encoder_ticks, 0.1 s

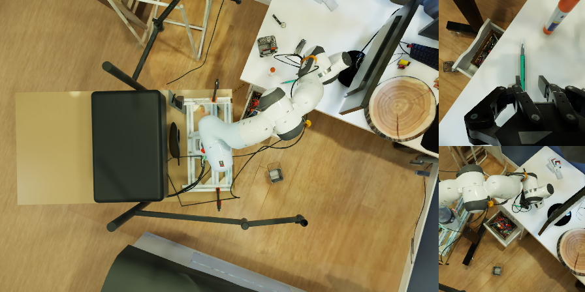R joints 16 47 20 -94 -4 116 25, 451 346 73, -44 -6 -90, -18 98 2, 36. Camera 49 -12 1982, -2 0 -100, 100 -3 -2
2234,2583,2270,976,2005,3364,2335,36

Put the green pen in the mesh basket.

2243,2588,2260,977,1997,3377,2354,35
